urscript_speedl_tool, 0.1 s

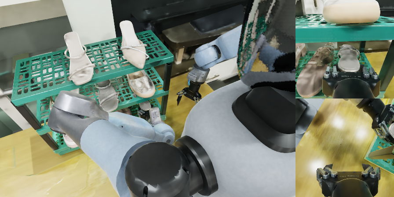R 195 726 557, -17 96 -22, -77 1 63, 91. L -18 755 602, -26 44 86, 96 0 29, 57. Camera 887, 0 75 66, 100 0 0

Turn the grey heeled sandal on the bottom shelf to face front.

speedl(in_tool([0.000, 0.000, 0.000, -0.02, 0.01, -0.65]), a=5) # right
rq_move(27) # right
speedl(in_tool([-0.012, -0.076, -0.142, -0.34, 0.06, 0.27]), a=5) # left
rq_move(214) # left
